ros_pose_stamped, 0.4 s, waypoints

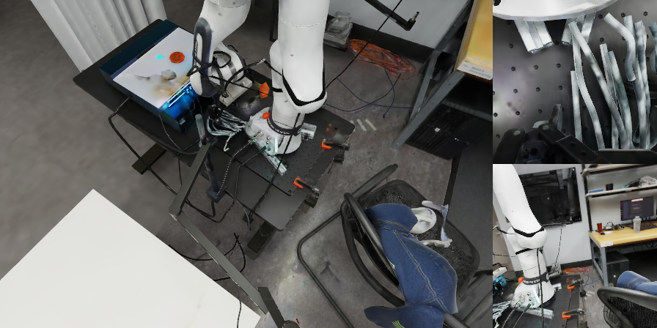R 241 46 44, -23 6 -97, 8 100 4, 88. Camera -252 569 977, 28 -37 -88, -80 -60 0
pose: {position: {x: 0.2412, y: 0.0464, z: 0.0445}, orientation: {x: -0.038, y: -0.992, z: -0.024, w: 0.119}}
gripper: {position: 0.0880}

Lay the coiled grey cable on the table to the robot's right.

pose: {position: {x: 0.2413, y: 0.0473, z: 0.0232}, orientation: {x: -0.022, y: -0.992, z: -0.015, w: 0.120}}
gripper: {position: 0.0874}
